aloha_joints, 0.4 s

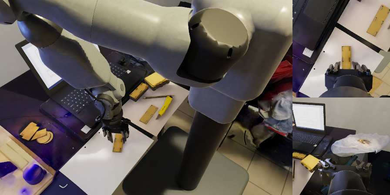R joints 44 -61 -107 137 40 -20 -17, 294 -335 180, 78 21 -59, 26 -97 0, 89. L joints 131 61 -38 -121 -103 17 -19, 241 254 15, 0 0 -100, -82 -57 0, 47. Camera -107 516 763, 41 -51 -75, -78 -62 0
[2.295, 1.057, -0.663, -2.114, -1.790, 0.288, -0.323, 0.52, 0.764, -1.073, -1.874, 2.398, 0.699, -0.344, -0.293, 1.00]

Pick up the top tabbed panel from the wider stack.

[2.248, 1.053, -0.655, -2.140, -1.797, 0.304, -0.315, 0.53, 0.764, -1.073, -1.874, 2.398, 0.699, -0.344, -0.293, 1.00]
